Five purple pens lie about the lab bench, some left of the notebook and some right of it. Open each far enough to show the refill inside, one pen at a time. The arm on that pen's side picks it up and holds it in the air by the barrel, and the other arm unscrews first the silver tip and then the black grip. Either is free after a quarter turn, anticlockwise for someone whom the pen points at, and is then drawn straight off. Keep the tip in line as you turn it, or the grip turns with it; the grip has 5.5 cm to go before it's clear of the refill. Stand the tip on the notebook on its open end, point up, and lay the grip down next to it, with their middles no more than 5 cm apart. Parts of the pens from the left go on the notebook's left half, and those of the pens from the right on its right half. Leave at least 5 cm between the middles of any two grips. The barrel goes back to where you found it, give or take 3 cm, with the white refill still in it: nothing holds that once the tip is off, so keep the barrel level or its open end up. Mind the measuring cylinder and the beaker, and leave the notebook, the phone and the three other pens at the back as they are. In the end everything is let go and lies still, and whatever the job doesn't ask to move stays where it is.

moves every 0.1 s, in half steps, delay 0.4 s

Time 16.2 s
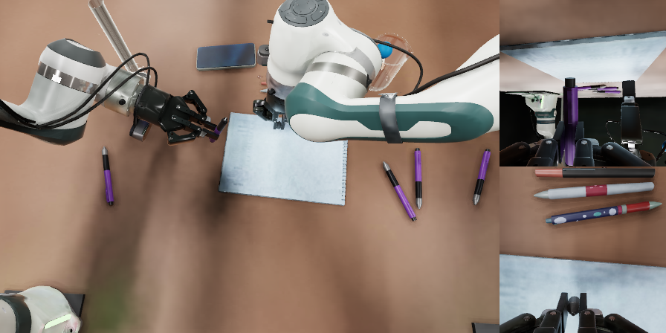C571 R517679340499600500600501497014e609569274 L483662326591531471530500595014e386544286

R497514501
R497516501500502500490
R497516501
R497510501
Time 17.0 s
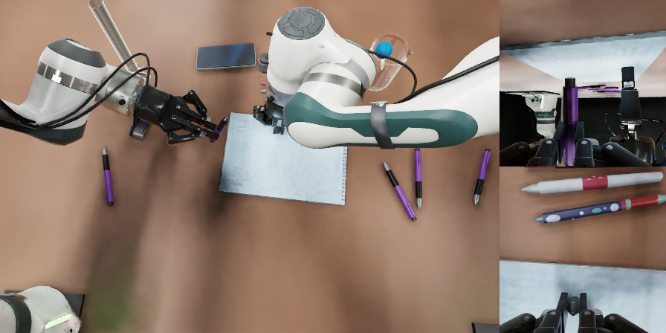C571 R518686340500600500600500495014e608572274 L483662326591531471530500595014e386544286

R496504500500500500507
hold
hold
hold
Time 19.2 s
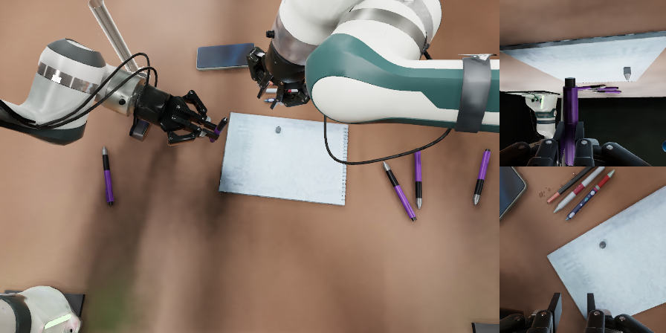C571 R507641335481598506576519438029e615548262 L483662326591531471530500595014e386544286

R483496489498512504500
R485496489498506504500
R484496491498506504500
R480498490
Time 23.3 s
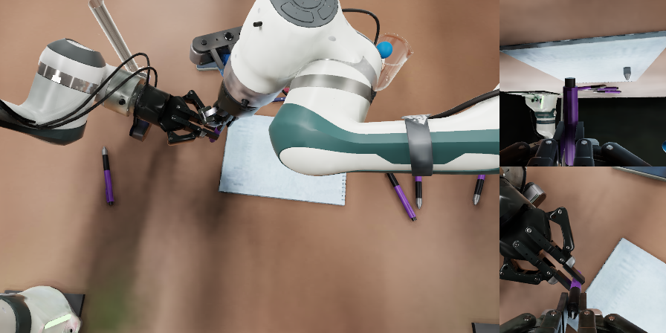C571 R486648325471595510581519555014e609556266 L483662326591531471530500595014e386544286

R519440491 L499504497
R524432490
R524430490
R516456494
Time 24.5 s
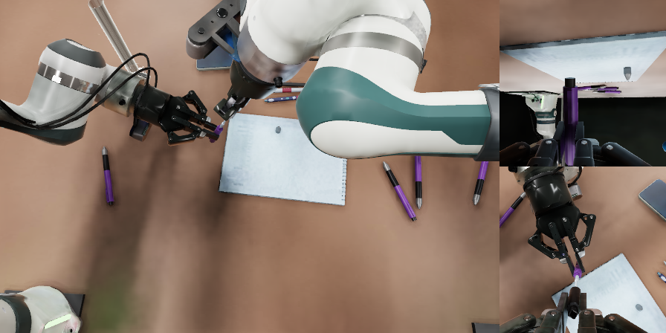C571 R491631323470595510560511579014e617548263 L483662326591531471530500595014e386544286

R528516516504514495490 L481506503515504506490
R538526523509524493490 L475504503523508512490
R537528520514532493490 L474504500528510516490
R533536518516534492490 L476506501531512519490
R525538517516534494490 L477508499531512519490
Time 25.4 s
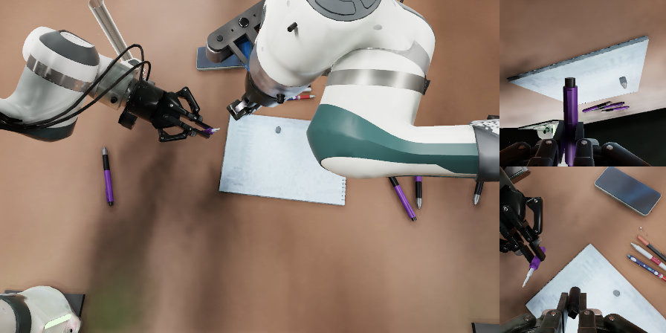C571 R501638328481595524579500562014e616545259 L477664327583549474540481590014e389537279

R511550515522532500490 L474510500526518520490
R509550515521532502490 L474508500526520520490
R507548514523530503490 L475510503525520519490
R509548515523530503490 L476512501525520519490
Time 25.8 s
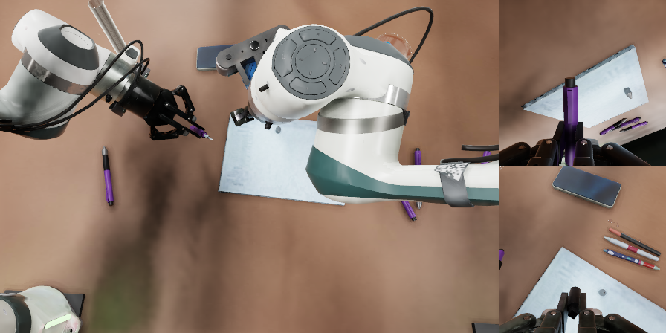C571 R505647331492591539591491540014e611546256 L472666328573565477553469579014e392533272

R507550514524530504490 L475512503522522520490
R506550511524530506490 L478514501521522522490
R506548511525528508490 L478516501519522521490
R507550509525526508490 L480518502519522521490
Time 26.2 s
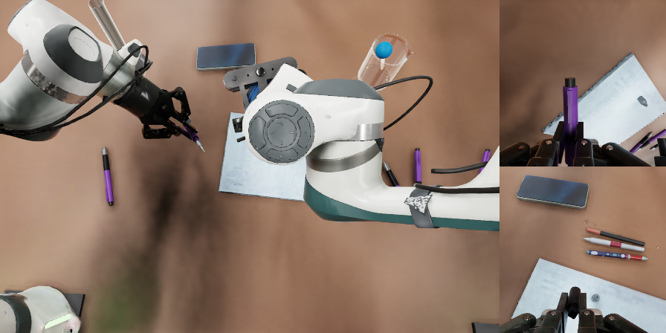C571 R508658334501585553598489516014e604550254 L467668328560578481568463563014e395530267

R504550506527524509490 L480520500519524523490
R503550503527524509490 L484520502519524523490
R498546499519516506490 L487522501516524524490
R495542496510508502490 L486524503516524524490
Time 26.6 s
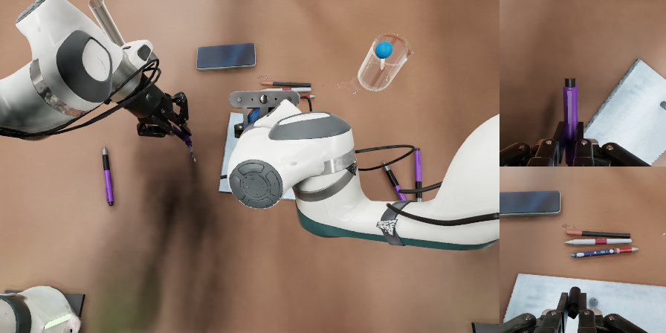C571 R510668336511575565599492493014e596556251 L463671329545588486583465544014e398529264

R495532496 L490526504513524525490
R497526497 L495526502514524523490
R498524495 L494526504513526525490
R496528494 L494526504511526524490
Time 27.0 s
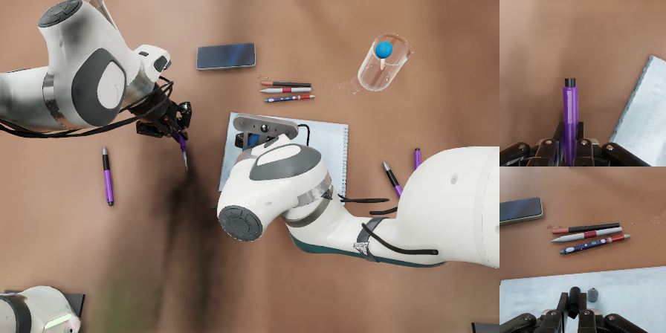C571 R511679335517565574598499478014e589564248 L460675329528596491594475523014e400529264

R498526495 L496526505508520523490
R500522500 L496524505506516518490
R501518503497500501514 L496526505502508510490
R501518503497500501511 L495528502
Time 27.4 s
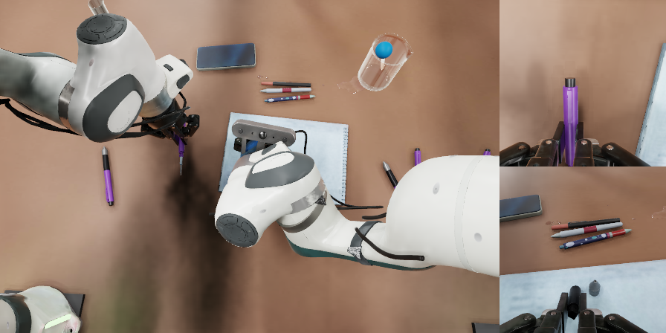C571 R511681335518564575597499477014e587567248 L459680329510599497599490502014e405531266

R502518501497500501511 L496524505
R499506502 L498516504
R496476498 L501506503502498501514
R499458497 L499502502502498501514
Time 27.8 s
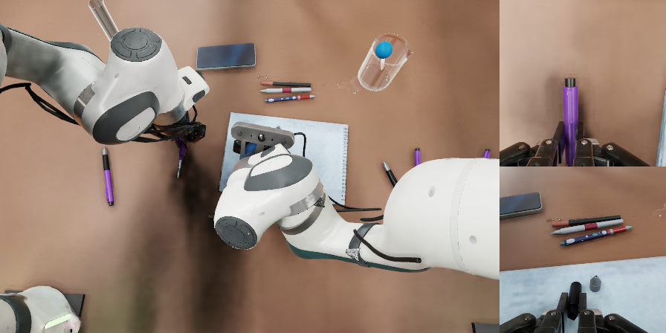C571 R510683334518564575597499477018e587568248 L459685329500600499600500492014e409533268

R503442497498502506508 L498502499500500500514
R506444496494504510508 L496500498500500500507
R502448494487508521506 L497480501
R499448493482512527500 L497462501
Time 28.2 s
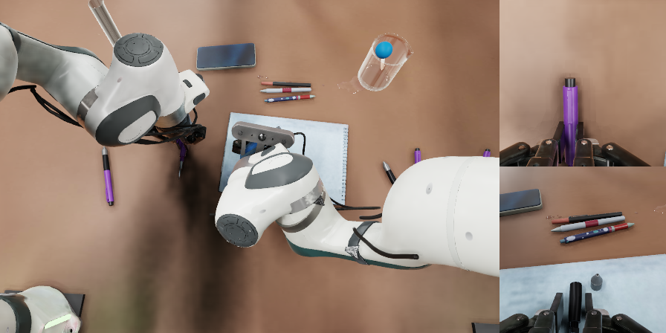C571 R510682335517564575597500477025e587567248 L459688330500600500600500493017e409535271

R494448484479512528500 L488440493499498502510
R491450479479514528500 L477436484497496501510
R485456474478514527500 L460454472498492499509
R481458473478514526500 L449472468498488499500
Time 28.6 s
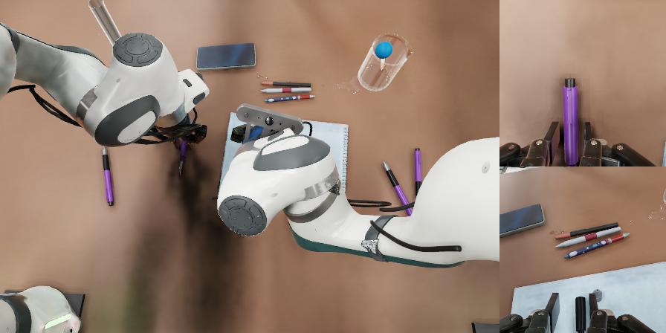C571 R509670334513570570596510472033e592559248 L459686330500600500600500493028e409534269

R478460469478514526500 L442490463500488500500
R477460467478516526500 L447492467500488500500
R476464464477516525500 L445496466500488500500
R476466464475516522500 L442498467501486498500
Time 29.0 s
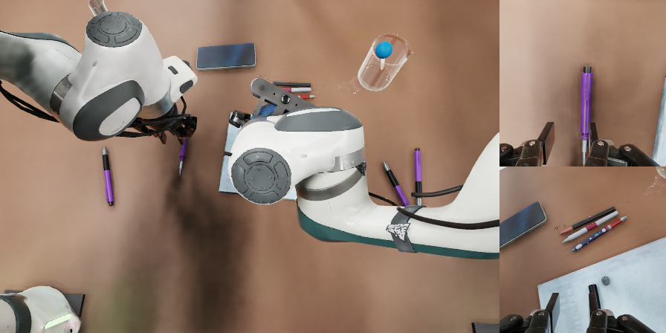C571 R506660331504582558588524460032e600550249 L454675327500600500600500498038e404528259

R474468463475516522500 L442498467501488498500
R472464462475516522500 L443498465500488500500
R472464462475516522500 L445496466500488500500
R474466463474516521500 L445498466500486500500
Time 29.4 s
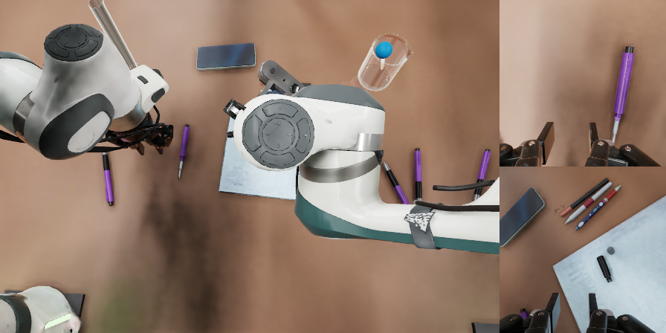C571 R501652324494589544577533445032e605546250 L442674320500600500600500507039e400524251

R485480479485510511500 L465498479500492500500
R488482482487508510500 L470498483500494500500
R482482475485512511500 L472500484500494500500
R481476477482510512500 L462500477500492500500
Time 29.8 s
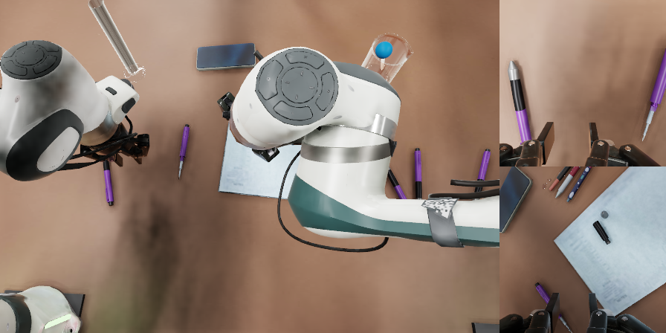C571 R495644317483594529563533430032e608544250 L431673313500600500599500516039e396522243

R494486489491506505500 L479498487
R494492489495502502500 L487498490
R494492484495502502500 L484500491500498500500
R491488485495502502500 L479498487
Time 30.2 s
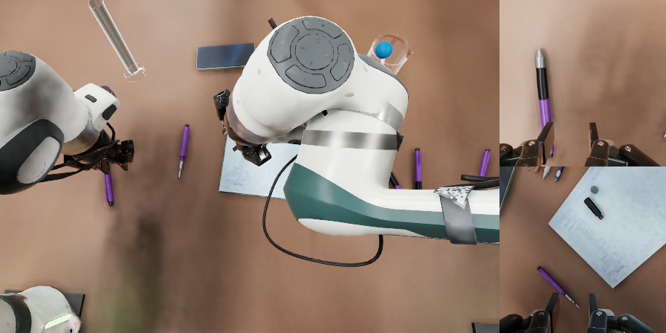C571 R491640313476595520555530422032e610543251 L424673309500600499598501522039e394521238

R496490490497502501500 L482498490
R496490490497502501500 L486498492
R496492490495502502500 L486500492500498500500
R495490491 L486500492
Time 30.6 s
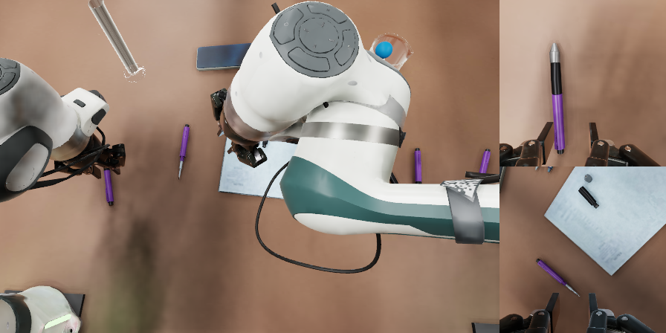C571 R489638310474595517552528419032e610542251 L420673307500600500597501524039e393521235

R497492492497502501500 L488498493
R499496493 L493498497
R502500496
hold
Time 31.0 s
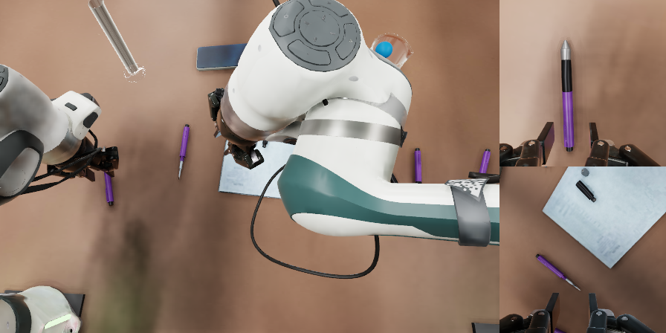C571 R488636309473595515550527418032e611542250 L417673305499600500597501524039e392520232

hold
hold
hold
hold
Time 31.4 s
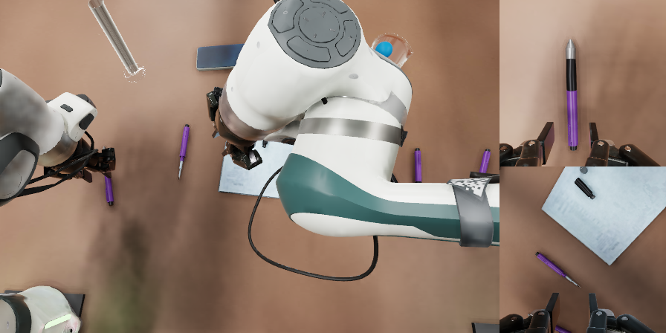C571 R487635308473595515549527417032e611542250 L416673305499600500597500525039e392520231

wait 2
L497520501500498500492
L496540505501498498492
L495556507501498498493
L498554506
L500540506
L502532505
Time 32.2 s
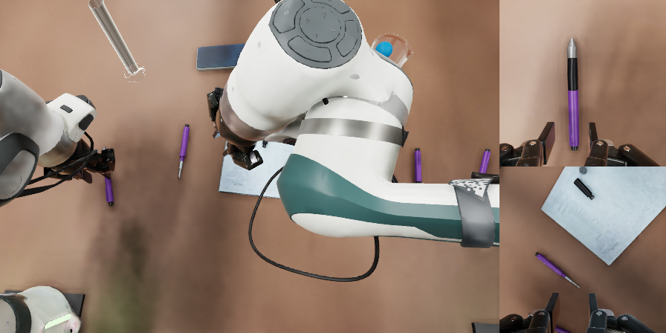C571 R487635308473595515549527417032e611542250 L416675305500600500597500525034e392521233

L503524503
L501518503
L501510503500498500470
L501504503500498500470
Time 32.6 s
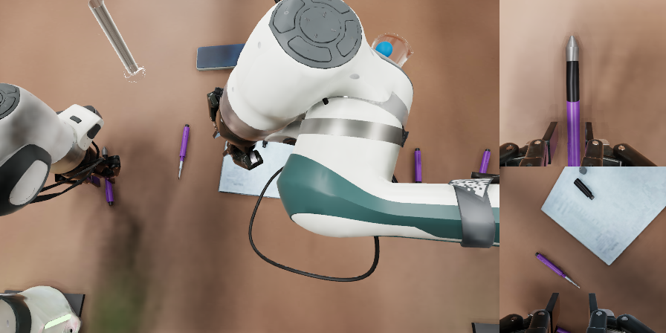C571 R487635308473595515549527417032e611542250 L415684305500600500597500526030e395522247

L503502503500500500472
L502502501500500500483
L502502501500500500486
L502502501500500500486
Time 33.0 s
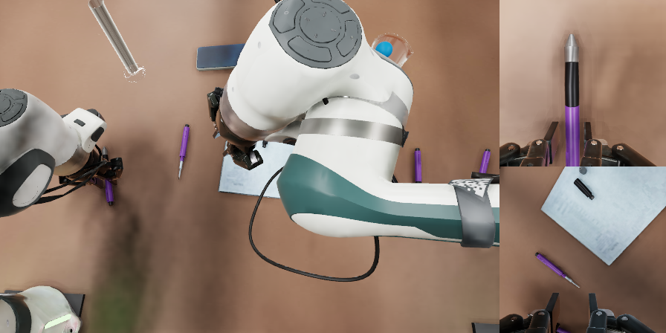C571 R488635308473595515549527417032e611542250 L415687305500600500596500526023e395524252

L502484501500500500486
L502466501
L501454498500512500490
L498456495500522500490
L502464496500530500490
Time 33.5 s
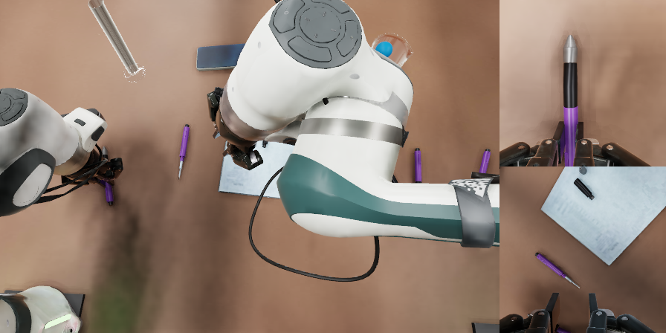C571 R488635308473595515549527417032e611542250 L415687305500600500596500526014e395524251

L503464499500536500490
L511464500500538500490
L515468500498538499490
L523474501498538499490
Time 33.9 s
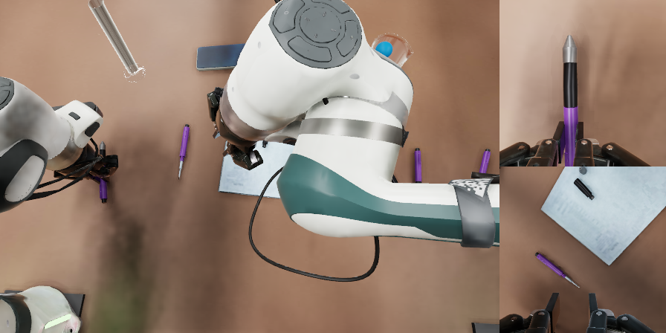C571 R488635308473595515549527417032e611542250 L415679306500600500599500515014e394521240

L527476503498538499490
L532480502500536500490
L533484503500536500490
L533488503500538500490
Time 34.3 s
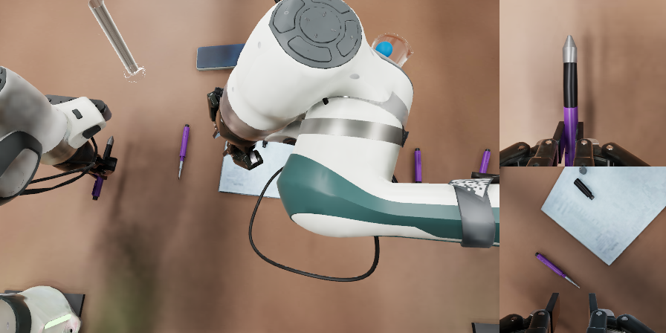C571 R488635308473595515549527417032e611542250 L418673306500600500599500487014e392520233

L533490503498540499490
L535492504496536490490
L537494505493532482490
L538496503491530475490
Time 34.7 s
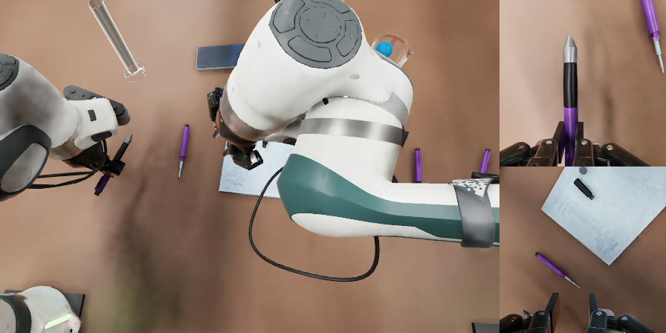C571 R488635308473595515549527417032e611542250 L424669307499600500591501460014e391520231

L540496502489528474490
L540496502490528472490
L539496506492530473490
L540496504496528472490
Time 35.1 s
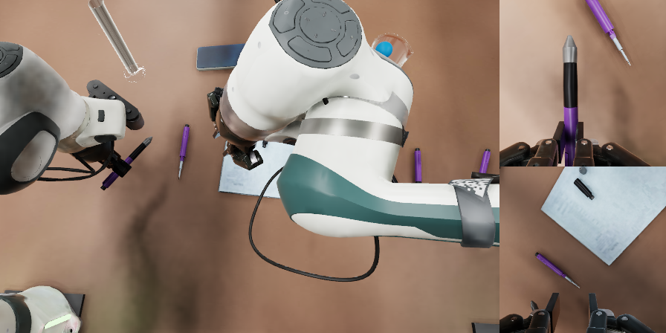C571 R488635308473595515549527417032e611542250 L431668307507600497577492437014e391520233

L542496504496528472490
L540496502497528471490
L539496506497528471490
L539496506500526470490
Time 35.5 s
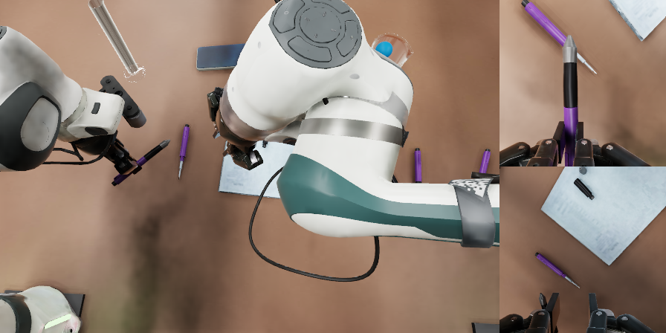C571 R488635308473595515549527417032e611542250 L439667308524596487559475423014e392521238

L542496504500526470490
L542494504502524468490
L541494506502524468490
L539494506503524467490
